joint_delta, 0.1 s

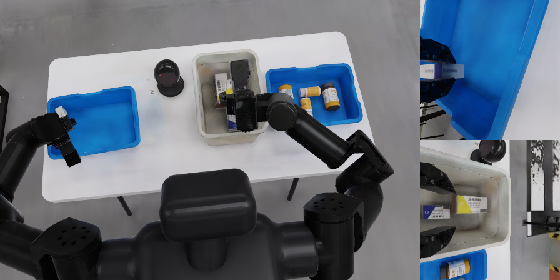R joints -37 -38 44 -114 -105 41 -78, 504 -129 226, 62 0 -79, 0 -100 0, 56. L joints -49 59 -66 -71 -73 -31 -35, 530 466 67, 44 17 -88, -36 93 0, 23. Camera -43 -14 1296, 35 -2 -94, -10 -100 -2

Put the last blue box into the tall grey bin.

R501498498499501499503501 L486562526403549476443477
